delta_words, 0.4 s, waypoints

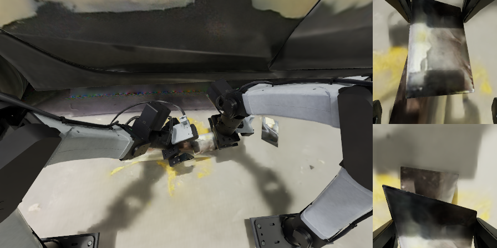R 142 567 250, -5 100 1, 24 2 -97, 67. L 29 557 225, 71 68 17, 25 -1 -97, 98. Camera 670, 4 88 48, 100 -5 0

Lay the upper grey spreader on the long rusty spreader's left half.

R down 3 near 1 tipright 1 close 5 L right 32 down 23 away 6 ccw 1 open 1
